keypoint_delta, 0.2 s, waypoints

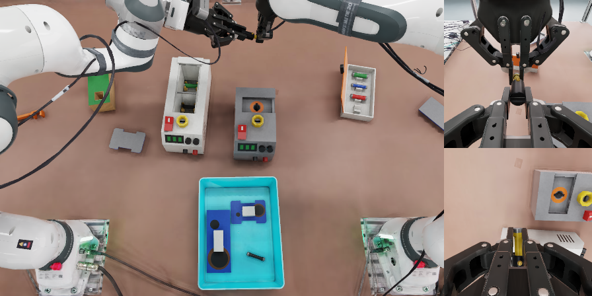R 96 748 587, -12 99 -2, 1 -2 -100, 12. L 42 729 585, 89 45 0, 0 0 -100, 20. Camera 1054, -1 95 32, 100 1 0

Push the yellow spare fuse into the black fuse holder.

R504501496492500524491498473 L501500498501499520501498481
